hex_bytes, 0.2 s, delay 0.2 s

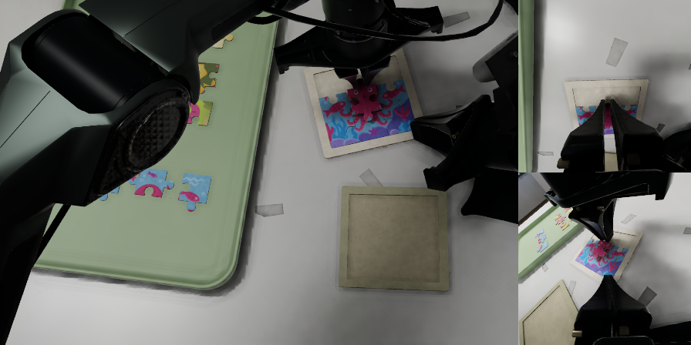R 76 695 315, -72 56 40, 65 37 66, 0. L 14 689 381, 2 100 0, 98 -2 19, 7. Camera 709, -13 92 37, 99 14 0

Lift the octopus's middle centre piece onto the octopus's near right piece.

8037FE7FD800800800FFF7F982E808800800800F99
